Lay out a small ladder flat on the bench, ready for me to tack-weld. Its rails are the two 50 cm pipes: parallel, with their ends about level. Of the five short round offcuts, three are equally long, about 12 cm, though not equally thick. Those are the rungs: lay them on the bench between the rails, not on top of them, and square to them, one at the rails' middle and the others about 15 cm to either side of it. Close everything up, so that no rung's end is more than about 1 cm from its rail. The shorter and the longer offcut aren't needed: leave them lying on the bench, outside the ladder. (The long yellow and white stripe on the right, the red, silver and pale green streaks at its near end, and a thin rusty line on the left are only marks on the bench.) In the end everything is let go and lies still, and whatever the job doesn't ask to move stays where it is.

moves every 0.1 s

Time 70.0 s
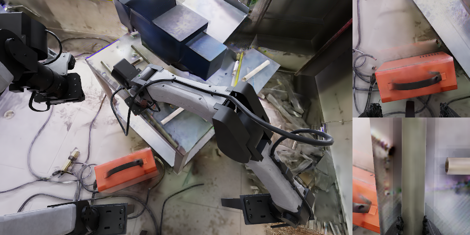C565 R472648329478594524576501565014 L433611316496596529599500515039

R502500500500500499487
R502500500500500499487
R503500502
R505500505
R507500507
R509500509
R509500510
R511500512500500498490
R511500512
R510499511
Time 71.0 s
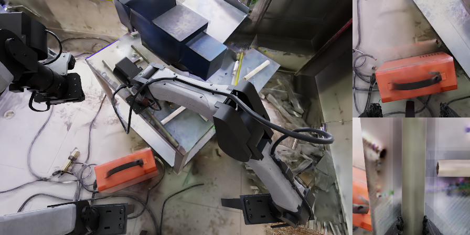C565 R473648330478594524576501565014 L433611316496596529599500515039

R509500509
R509500509
R509500509
R509500509
R509500509
R508499508
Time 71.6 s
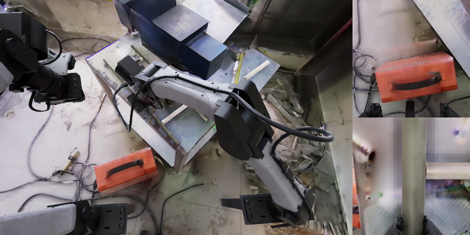C565 R474648332478594524576501565014 L433611316496596529599500515039

R505500504
R502500500
hold
hold
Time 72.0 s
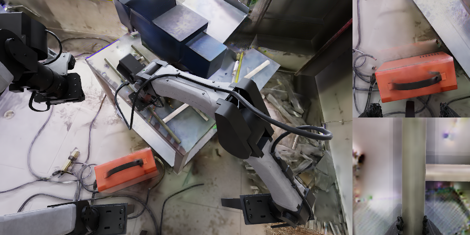C565 R475648333478595524576501565014 L433611316496596529599500515039

hold
hold
hold
hold
R500499499501500499517
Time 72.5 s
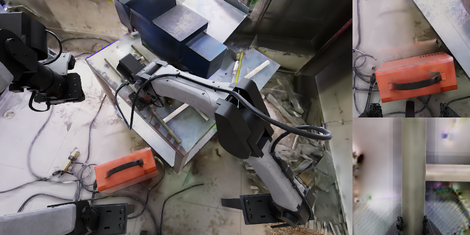C565 R475648333479595525576500565014 L433611316496596529599500515039

R500499499501500499517
R500499500501500500514
R498499500
R498499500
R498500499
R498491499500500502500
R497482501502500504500
R494454503505500508500
R491425505509499513500
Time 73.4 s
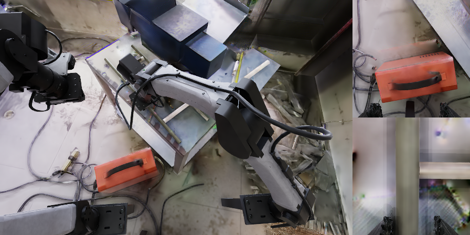C565 R476647334480595526576498565029 L433611316496596529599500515039

R498401503511500516500
R505383501513501519500
R529402493507502516515
R550432487501504511515
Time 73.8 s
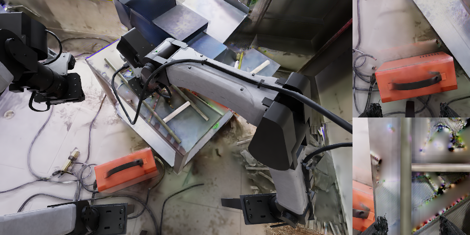C565 R481622332471590533577501564039 L433611316496596529599500515039

R570463484495505506508
R577478482492505504500
R579480478492504504500
R579477475493504505500
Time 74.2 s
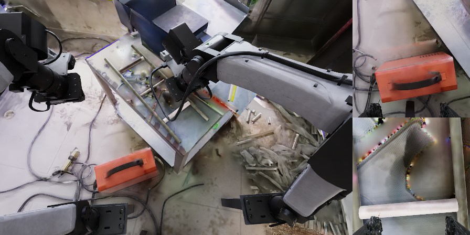C565 R510620327477594526583504556043 L433611316496596529599500515039

R580475474494503505500
R580478473495502504500
R582482472495502502500
R582486470495501500500
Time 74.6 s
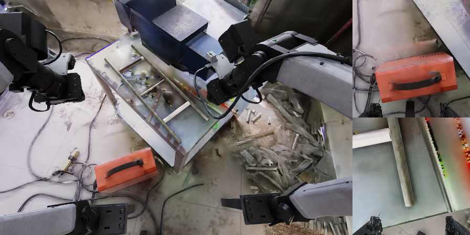C565 R540617322481596522588506547043 L433611316496596529599500515039

R583487470496501497500
R583489470496501496500
R573490471496500495500
R563492472496499494500
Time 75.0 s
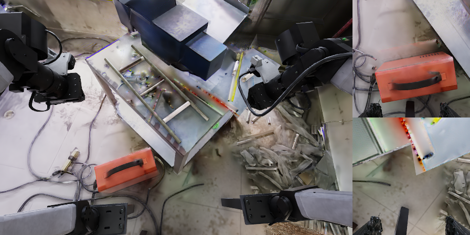C565 R569615316489598518592503539043 L433611316496596529599500515039

R539493478498497496500
R522494483499496497500
R509493488500496499500
R503493491
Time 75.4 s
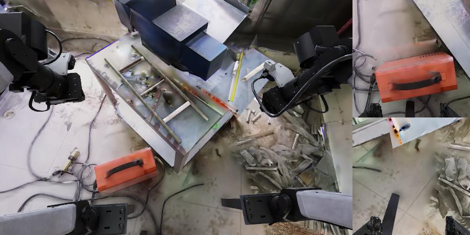C565 R576615313492599514591501542043 L433611316496596529599500515039

R501492492
R500492494
R500492494503500501500
R500492495503501501500
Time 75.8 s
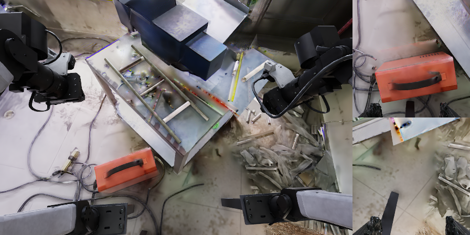C565 R576615312492599515590501543043 L433611316496596529599500515039

R500493495
R500496497
R499500498
R499501499
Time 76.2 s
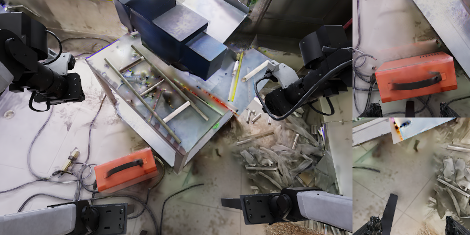C565 R577613311492598516591500542043 L433611316496596529599500515039

hold
hold
hold
hold
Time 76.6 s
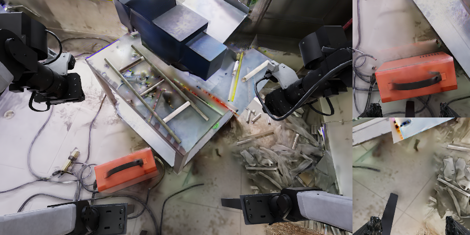C565 R577613311492598516591500542043 L433611316496596529599500515039

hold
hold
hold
hold
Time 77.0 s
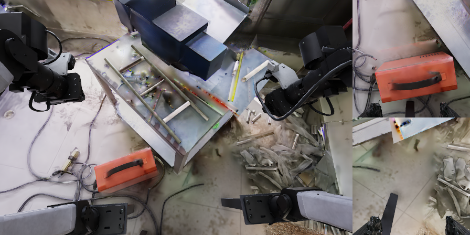C565 R577613311492598516591500542043 L433611316496596529599500515039

hold
hold
hold
hold
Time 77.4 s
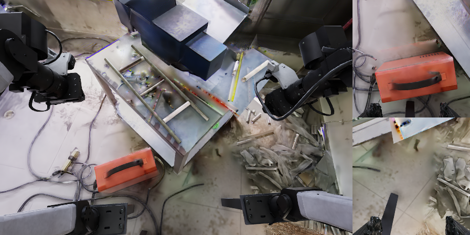C565 R577613311492598516591500542043 L433611316496596529599500515039

done
